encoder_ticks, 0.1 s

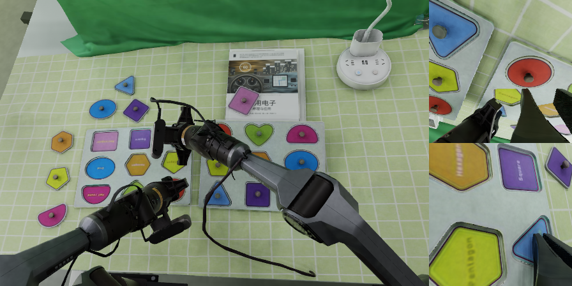R joints 53 148 -124 0 28 -41, 394 224 16, 40 54 -74, 90 -8 43, 4. L joints -34 74 -26 39 32 91, 229 223 52, 44 3 -90, -38 91 -15, 31. Camera 1 -5 837, 41 13 -90, 6 -99 -12
2651,3733,632,2046,2370,1584,4,1660,2890,1751,2495,2412,3083,31

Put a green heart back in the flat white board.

2651,3742,621,2043,2387,1587,4,1693,2838,1751,2421,2452,2841,32
